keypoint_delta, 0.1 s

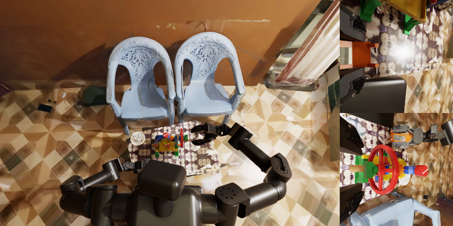R 135 1149 367, -77 64 3, -2 -7 100, 55. L -128 1360 199, 74 67 8, 10 0 -100, 52. Camera 1405, -1 90 43, 100 1 0

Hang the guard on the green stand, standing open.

R500500500 L505489496487508567493501483
